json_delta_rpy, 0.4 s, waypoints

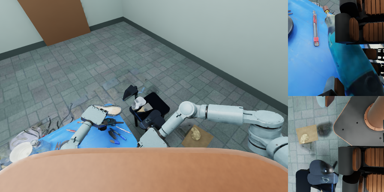R 219 -78 149, 26 -52 -82, 8 -83 55, 109, tips -76 -54 120, -108 -177 112, -83 -189 108, -14 -81 61, 6 -92 53. L 412 278 86, -19 35 -92, 98 15 -14, 51, tips -72 75 107, -83 141 115, -57 145 113, -12 83 62, 8 92 53. Base. Camera 60 1 814, 62 0 -79, 0 -100 0

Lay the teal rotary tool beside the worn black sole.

{"right": {"position": {"x": 0.0, "y": -0.2, "z": -0.3}, "rotation": {"roll": 0.0, "pitch": 0.1, "yaw": 0.0}, "grip": 0.76, "index": {"index_x": 0.3, "index_y": 0.5, "index_z": 0.2}, "middle": {"middle_x": 0.1, "middle_y": 0.2, "middle_z": 0.1}, "ring": {"ring_x": 0.0, "ring_y": -0.2, "ring_z": 0.6}, "little": {"little_x": 0.0, "little_y": 0.1, "little_z": -0.2}}, "left": {"position": {"x": -9.9, "y": 11.5, "z": 0.1}, "rotation": {"roll": -1.3, "pitch": -0.1, "yaw": 8.5}, "grip": 0.00, "thumb": {"thumb_x": -0.8, "thumb_y": 0.1, "thumb_z": 0.1}, "index": {"index_x": 0.2, "index_y": -0.6, "index_z": -0.1}, "middle": {"middle_x": 0.3, "middle_y": -0.8, "middle_z": -0.1}, "ring": {"ring_x": 0.0, "ring_y": -0.2, "ring_z": -0.6}, "little": {"little_x": 0.0, "little_y": 0.1, "little_z": 0.3}}, "base": {"forward": -0.1, "left": 0.3, "turn_left": 0.0}}
